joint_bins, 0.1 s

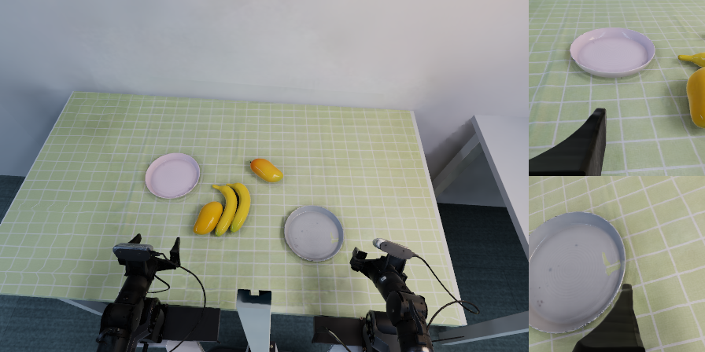R joints -2 26 -8 13 29 7, 175 -280 108, 71 5 -71, -17 -96 -24, 71. L joints -4 0 2 0 22 -2, 176 291 126, 93 -3 -37, -3 -100 0, 100. Camera -120 0 952, 53 2 -85, 6 -100 2

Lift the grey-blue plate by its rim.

119 142 122 143 136 114 145 128 128 128 128 128 128 255
